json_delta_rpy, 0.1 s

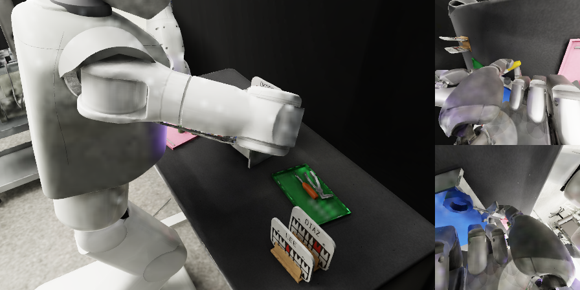R 368 -37 113, -9 7 -99, -78 -63 3, 16, tips -47 -81 194, -45 -104 194, -30 -74 98, -9 -79 96, 11 -86 85. L 292 52 108, -31 -48 -82, 65 52 -56, 9, tips -45 86 191, -46 105 194, -25 80 101, -5 81 94, 14 86 83. Camera -126 -782 819, 40 66 -63, 86 -52 0

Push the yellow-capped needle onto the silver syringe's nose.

{"right": {"grip": 0.00}, "left": {"position": {"x": -1.2, "y": 0.9, "z": 0.4}, "grip": 0.00}}
